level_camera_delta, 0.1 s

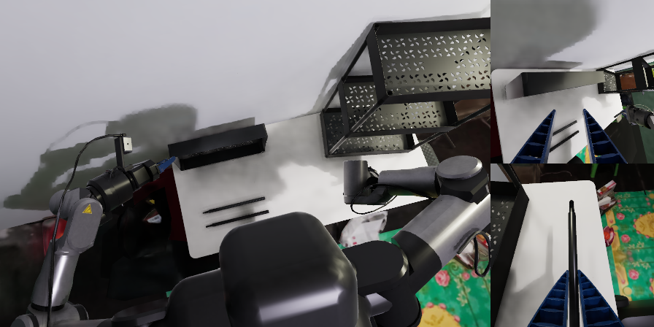R 460 1062 175, 57 82 11, 19 0 -98, 12. L -226 863 221, 55 60 58, 73 -68 1, 37. Camera 1160, 0 97 24, 100 0 0

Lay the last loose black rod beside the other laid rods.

R493489495500500500488 L500500500500500500499
